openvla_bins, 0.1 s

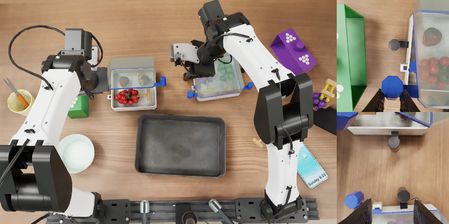R 62 -127 877, -45 33 83, -6 -94 34, 38. L -213 -77 832, -2 5 100, 100 -9 3, 18. Camera 902, -1 -30 -95

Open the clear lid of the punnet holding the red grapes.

131 131 128 123 130 126 100 128 122 126 114 129 128 35
